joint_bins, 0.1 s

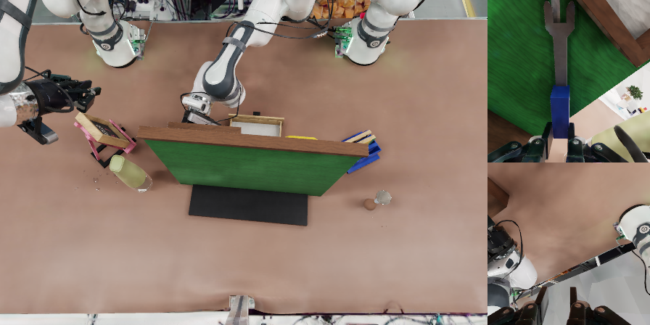R joints -119 -28 106 -90 40 53 29, 426 -383 395, -65 35 -68, -57 -81 13, 26. L joints -100 92 73 -74 13 176 -150, 535 -209 123, 90 -35 -27, -6 -71 71, 17. Camera 870 30 1042, -34 -1 -94, 0 100 -2

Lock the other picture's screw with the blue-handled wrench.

128 128 128 128 128 128 128 77 127 128 128 126 128 129 128 0
